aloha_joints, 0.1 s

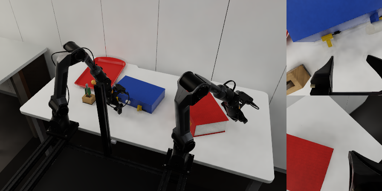R joints -41 81 -41 1 24 0, 250 -518 153, 38 -33 -87, -66 -75 0, 0. L joints -32 108 -40 -3 12 0, 259 137 29, 20 -11 -97, -49 -87 0, 98. Camera -697 -347 991, 74 24 -63, 31 -95 1
[-0.565, 1.884, -0.693, -0.044, 0.209, 0.003, 0.98, -0.707, 1.418, -0.722, 0.015, 0.413, -0.004, 0.00]

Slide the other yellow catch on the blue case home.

[-0.484, 1.896, -0.711, -0.246, 0.222, 0.395, 0.99, -0.707, 1.418, -0.722, 0.015, 0.413, -0.004, 0.00]
